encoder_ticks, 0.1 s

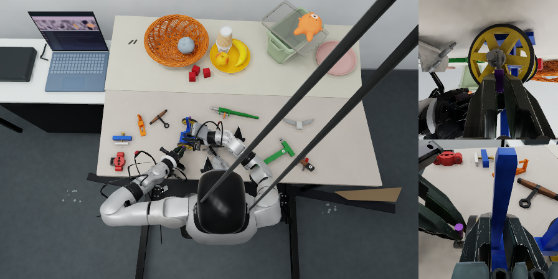R joints -50 -12 36 12 22 23 39, 288 132 76, 12 93 -35, 99 -13 1, 10. L joints 10 89 -14 -40 111 -7 -10, 247 140 56, 73 -44 -52, 52 85 1, 7. Camera -37 39 1046, 31 0 -95, 1 -100 1
1477,1917,2461,2179,2304,2315,2488,10,2166,3060,1889,1591,3313,1971,1939,7

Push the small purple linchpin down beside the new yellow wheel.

1477,1917,2461,2179,2304,2315,2488,0,2162,3057,1885,1585,3311,1970,1936,0
